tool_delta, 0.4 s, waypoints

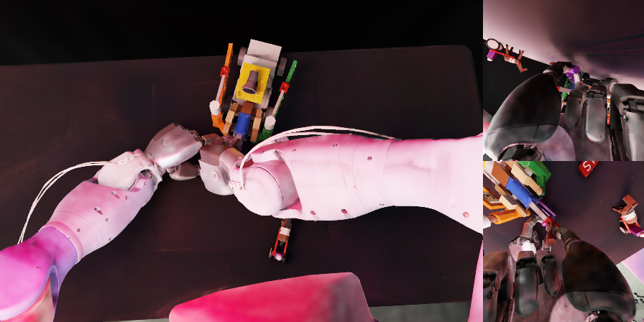R -25 830 165, 11 89 43, 97 1 -26, 16, tips -49 -76 197, -45 -100 197, -28 -75 101, -8 -76 93, 11 -84 84. L -52 927 208, 67 74 4, 25 -28 93, 13, tips -44 84 192, -44 105 191, -28 79 97, -7 80 91, 12 87 82. Camera 946, 0 98 20, 100 0 0

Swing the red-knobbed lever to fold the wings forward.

R496500500500500500499 L500500500500500500487m500500500r500500500
